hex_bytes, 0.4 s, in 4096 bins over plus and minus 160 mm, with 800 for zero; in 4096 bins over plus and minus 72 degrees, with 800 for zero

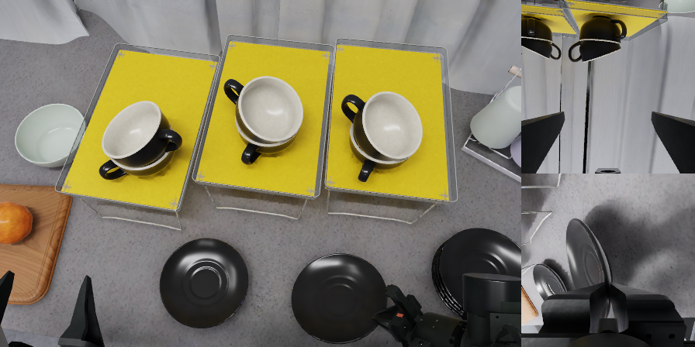R 169 661 75, -52 80 31, 57 59 -57, 5. L -244 462 87, 8 13 99, -99 7 7, 90. Camera 752, -2 90 43, 100 2 0

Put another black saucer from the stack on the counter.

819974A318FD7766A7FFF800800800800800800000
